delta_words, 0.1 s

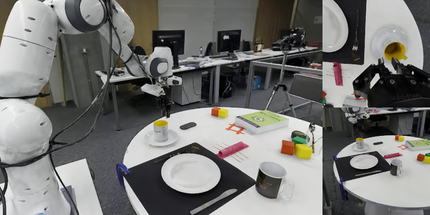R 8 420 959, 2 100 1, -62 1 79, 30. Camera 577, -1 37 93, 100 4 0

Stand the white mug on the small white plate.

R left 5 up 2 near 6 tipnear 1 tipleft 1 open 1
